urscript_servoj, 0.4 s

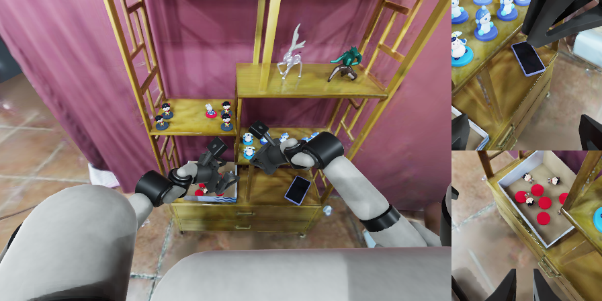R joints -1 31 -21 -136 4 67 -30, 500 -41 433, 45 53 -72, 76 -65 0, 11. L joints 13 45 -13 -136 15 31 -34, 466 37 424, 44 -77 -45, -86 -51 2, 73. Torso joints 545. Base. Camera 60 63 906, 72 -2 -70, -2 -100 1
servoj([-0.0134, 0.5484, -0.3734, -2.3806, 0.0635, 1.1755, -0.5288]) # right
rq_move(223) # right
servoj([0.2224, 0.7793, -0.2328, -2.3773, 0.2666, 0.5432, -0.5868]) # left
rq_move(50) # left
set_torso([0.545])
set_base([0.000, 0.000, 0.0000])

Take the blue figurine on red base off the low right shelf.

servoj([-0.0656, 0.5575, -0.4257, -2.3521, 0.1110, 1.1754, -0.5029]) # right
rq_move(220) # right
servoj([0.1978, 0.7985, -0.2544, -2.3769, 0.2834, 0.5334, -0.5689]) # left
